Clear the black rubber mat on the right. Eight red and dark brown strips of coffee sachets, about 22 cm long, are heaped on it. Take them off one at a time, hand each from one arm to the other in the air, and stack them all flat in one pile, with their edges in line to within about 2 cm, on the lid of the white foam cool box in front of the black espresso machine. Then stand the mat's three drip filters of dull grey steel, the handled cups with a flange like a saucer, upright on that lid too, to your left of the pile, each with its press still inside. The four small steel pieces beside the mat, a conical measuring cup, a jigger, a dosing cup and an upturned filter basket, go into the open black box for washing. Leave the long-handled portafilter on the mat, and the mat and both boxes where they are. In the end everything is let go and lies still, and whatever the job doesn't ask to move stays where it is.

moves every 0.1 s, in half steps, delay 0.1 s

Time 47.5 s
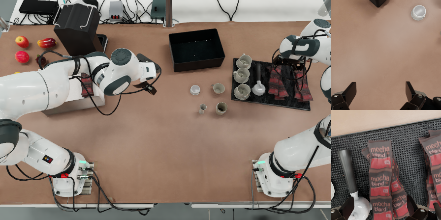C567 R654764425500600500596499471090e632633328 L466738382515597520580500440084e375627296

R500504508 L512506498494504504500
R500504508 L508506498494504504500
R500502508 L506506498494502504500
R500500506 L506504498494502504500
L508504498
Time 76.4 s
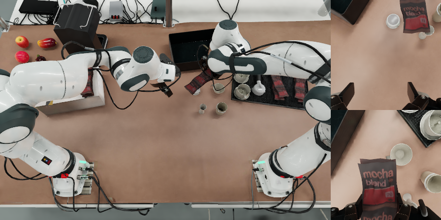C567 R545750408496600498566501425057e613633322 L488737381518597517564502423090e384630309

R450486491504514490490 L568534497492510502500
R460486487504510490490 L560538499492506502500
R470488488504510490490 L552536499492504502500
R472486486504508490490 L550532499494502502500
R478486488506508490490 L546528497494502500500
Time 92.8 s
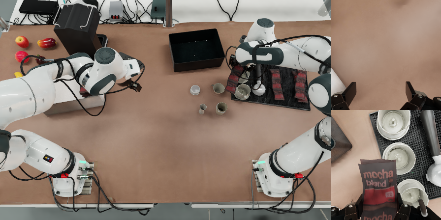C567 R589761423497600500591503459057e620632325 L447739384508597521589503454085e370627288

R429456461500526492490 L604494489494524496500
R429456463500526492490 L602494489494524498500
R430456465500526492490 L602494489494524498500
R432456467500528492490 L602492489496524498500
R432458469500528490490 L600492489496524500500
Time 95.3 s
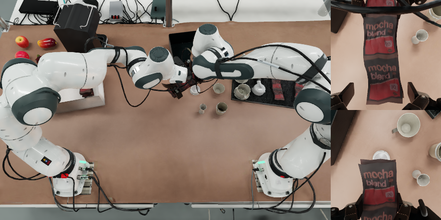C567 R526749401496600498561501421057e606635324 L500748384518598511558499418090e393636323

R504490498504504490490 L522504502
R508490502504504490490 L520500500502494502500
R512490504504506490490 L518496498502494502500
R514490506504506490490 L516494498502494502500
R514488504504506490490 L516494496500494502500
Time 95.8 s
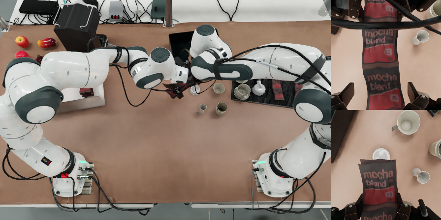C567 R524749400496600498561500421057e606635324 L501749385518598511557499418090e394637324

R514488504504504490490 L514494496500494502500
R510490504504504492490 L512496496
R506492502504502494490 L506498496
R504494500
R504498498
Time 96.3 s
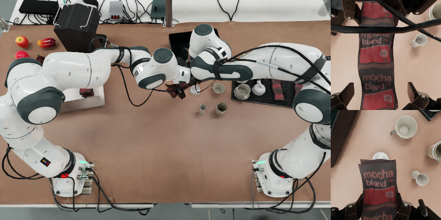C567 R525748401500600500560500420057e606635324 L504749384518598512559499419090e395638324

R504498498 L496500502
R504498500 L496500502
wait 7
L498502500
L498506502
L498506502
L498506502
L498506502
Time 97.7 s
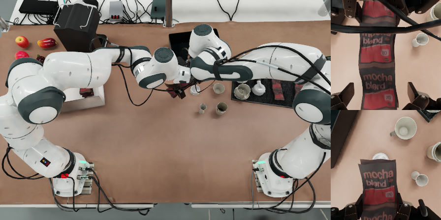C567 R526748401501600500559499420057e606635324 L503749384517598512559499420090e395638324

L500504502
L500504502502500498460
L500502502502500498460
R502502496 L500502502500500498460
R502502496 L502500500500500498460
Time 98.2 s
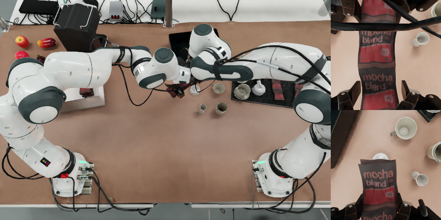C567 R526747401501600500559500420057e606635324 L503749385517598512559500419065e396638325

L502500500500500498460
L500500500500500498460
R500502498500500502519 L500500500500500498460
R500502498500500502519 L500500500
R498502498500500502519
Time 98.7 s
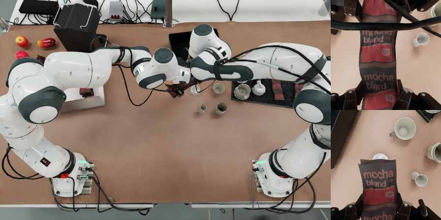C567 R526748401501600500559499420059e606635324 L503750385517598512559500419057e396638325

R498500498500500502515
R510488510 L492498490
R524478522 L484496482
R546468533 L470496472
R565462539498498500500 L457492463
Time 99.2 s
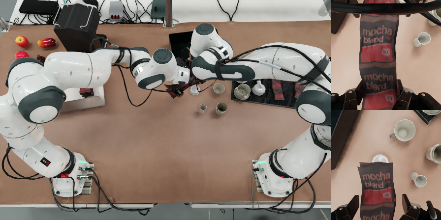C567 R528746402500600501559501419076e607634323 L502751385517598512559499419057e395638325

R584472531496494500500 L445486459
R590486521496492500500 L435478457500498500490
R592502511496492500500 L429474461500494500490
R592512503496490502500 L424474467502492500490
R590518501496490502500 L424476475502490500490
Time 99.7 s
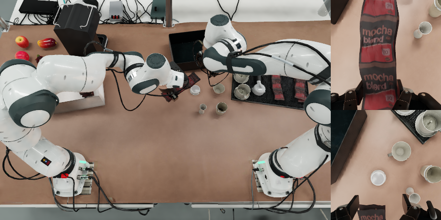C567 R543742408502600501562500422076e613632320 L495752380517598512561499421057e391635320

R588518503498490504500 L424476481502488500490
R586518503498490504500 L426478489500484498490
R586516505498490506500 L426476495500482498490
R586516507498490506500 L428476499500478498490
R586516507500490506500 L428476503502478498490
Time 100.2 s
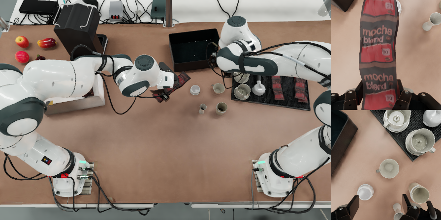C567 R561745409503600500567498426076e619630316 L484751379516598513567499425057e386631313

R584516507500490506500 L430476503502476498490
R582514507500490506500 L430476501502476498490
R582514507500490506500 L430476501502474498490
R584512509500490506500 L430476501502474498490
R584512511500490506500 L430474501502474498490
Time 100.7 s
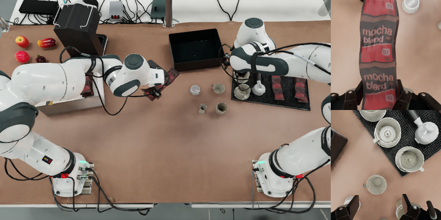C567 R579748410502600500572498431076e623629313 L472750381514598516575500434057e381629308

R586512511500490504500 L430474501500474496490
R586512513500490504500 L432474501500474496490
R586512513502490504500 L432476503502474496490
R586514515502490504500 L432476503502474498490
R588512515502490504500 L434476501502474498490
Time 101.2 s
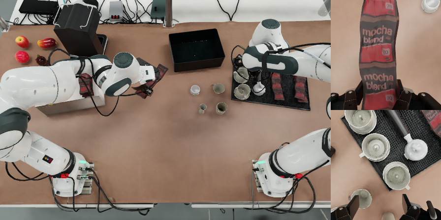C567 R596752411502600499577498436076e627628311 L461749384511598517583500445057e377628303

R590512515502488502500 L434476501502476498490
R590512515502488502500 L434474499502476496490
R590512515502488502505 L432474499500474496490
R592512515502490502505 L432474499500474496490
R594510517502490502505 L432474501502474496490
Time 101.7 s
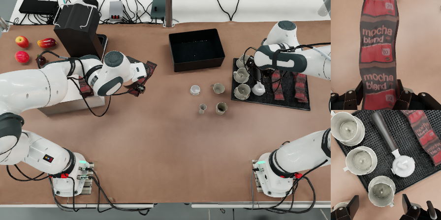C567 R613755412501600499581499442078e630628311 L450749386509598519590500456057e374627298

R594512519502490500500 L434474501502474498490
R594512519502490500500 L434476499502474498490
R594516521502488500500 L434476499500474498490
R596518521502488500500 L434476499500476498490
R598522523502488500500 L432476499500476498490
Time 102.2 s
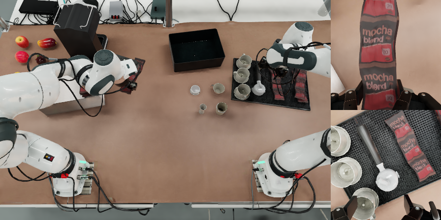C567 R630756413500600499585500447081e632628311 L439748389507597521595500468057e372627293

R598524525502490498500 L432474497500474498490
R598528529500490498500 L432474495500474498490
R598530531500490498500 L432474495500474498490
R600532533500490498500 L432474495500474498490
R601530537500490498500 L432474495500474498490
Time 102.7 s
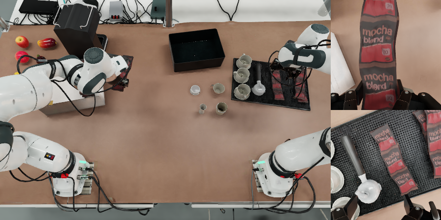C567 R646759413500600500589500454081e634629313 L428747392504597523598500481057e370627289

R601530539500492500500 L434476495498474498490
R601528541498492500500 L434476493498476500490
R603528541498492500500 L434476495498476500490
R605530541498490500500 L434476495500476500490
R605530541500490500500 L434474495500474498490
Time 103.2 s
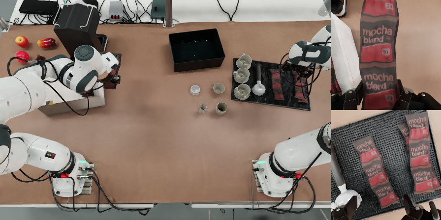C567 R663762414500600500592500460081e635630319 L417746394501597523600500494057e368627286

R605532539500490500500 L434474495500474500490
R603530539500492498500 L434474495500476500490
R579526537 L450476493500482500490
R571524537498496498500 L456478491500484500490
R563524537500494500500 L460478491500484500490
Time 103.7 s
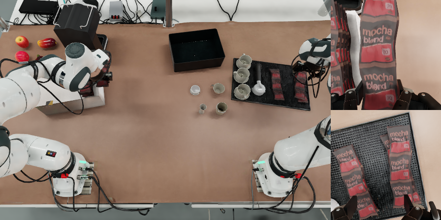C567 R679765416500600500594500465081e637632326 L407745396499597523600499506057e368627283

R562522535 L462480489500484500490
R558522531 L464478489500486502490
R554520529498498500500 L468480490500488502490
R546520529 L472478490500490502490
R540518529498496500500 L476478490500492502490
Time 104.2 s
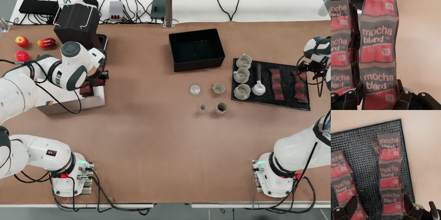C567 R687766417501600500595500468081e638634330 L403745397498597523599499512057e368627282

R536518529 L476480490500492502490
R536516527 L476480490500492502490
R536516525 L476480488502492502490
R534516524 L476480488502494502490
R526516522 L480480488502494502490
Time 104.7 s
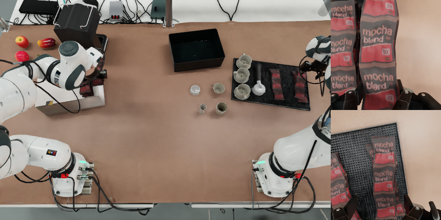C567 R691767418501600500595499470081e638635333 L401745397498597523599499515057e368627282

R520516522 L484478488
R516514520 L486478488
R514514520 L488480488
R514512520 L488480488
R514512520 L488482490
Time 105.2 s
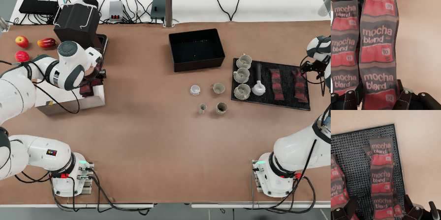C567 R693767418501600500595499470081e639636334 L400744397497597523599499516057e368628281

R514512518 L492486492
R512510514 L498492494
R506508510 L502500496
R502502506 L506504498
L508506500
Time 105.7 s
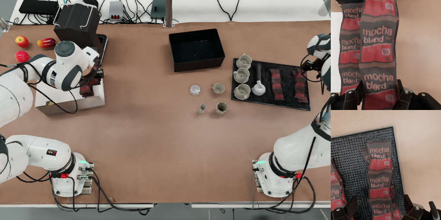C567 R695769421501600499595499470081e639638338 L397741396496597524598500518057e367628277

R496494498 L506504502
R494494496 L504504504
R494494496 L504504504
R494494496 L502504504
R494494496 L502504504
R494494496 L502504504
R494494496 L502504504
R494494496 L502504504
R494496496 L502504504
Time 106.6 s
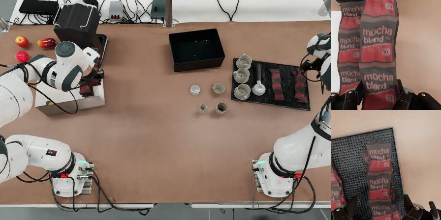C567 R695769422501600499595499470081e639638338 L398742395496597524598499517057e367628277

R494498494 L502502504
R496500494 L504500506
R498500496 L504498506
L504498506
L502498506
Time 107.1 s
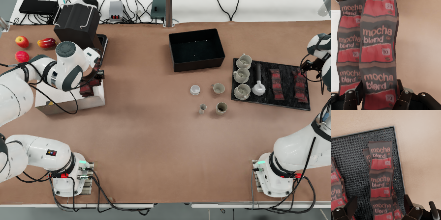C567 R694769421500600499595500470081e639638337 L398742395496597523598500517057e367628277

L502498504
hold
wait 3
R506518514 L480502496
R510536526 L460504491498500500490
R515558542 L436504485
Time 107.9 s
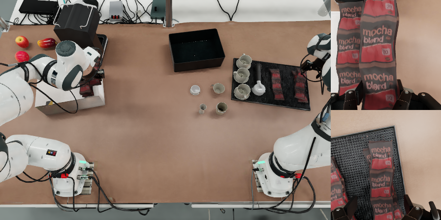C567 R694769421500600499595500470081e639638338 L398742396497597523598499518057e366628278

R523578556 L418506477
R529596560 L412516473496504500490
R531606558 L412520469
R527598546 L434524471
R523584536 L456524475504506502490
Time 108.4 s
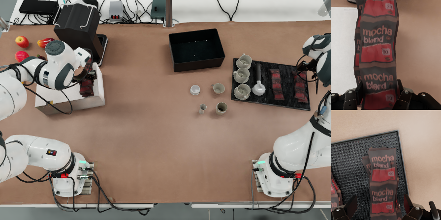C567 R694779426499600500595501469081e640643346 L386746395497598520598499520057e365628279

R520566528 L474522478504506502490
R516552524 L484520482504506502490
R514534520 L486512484504506502490
R512524518 L486508488
R512518518 L486504488
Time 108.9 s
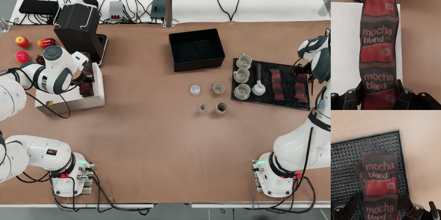C567 R695788428500600499595500469081e642649352 L384749394497598521598499519057e365628279

R512518518 L486504488
R512518516 L486504488
R510518514 L486504488
R508516510500498498460 L486502488500504502527
R506510506500498500460 L488502488500502502527
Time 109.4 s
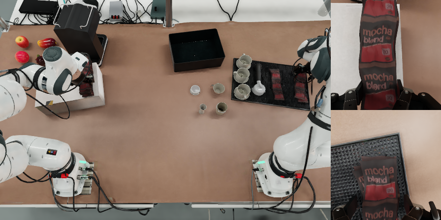C567 R696789430500600500595500470081e642650354 L383750394497598521598499517057e365628278

R502502502500500500460 L492500488500500500527
R500494500500500500460 L496500488500498500520
R504496494500500500460 L500482494500500498508
R502494494500500500460 L506464500
R502472494500500500460 L506444502
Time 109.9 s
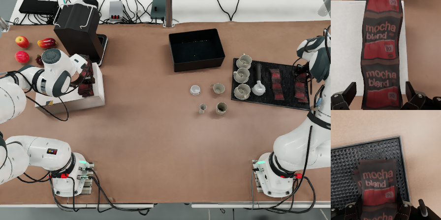C567 R697790431500600500595500470057e642651355 L381750392496598521599500517084e365629276

R500450494 L508432500
R498420494 L518426498498502498500
R496394490 L530424500498504496500
R476380482498502500490 L552440497496510496500
R460374473 L572456495496514496500
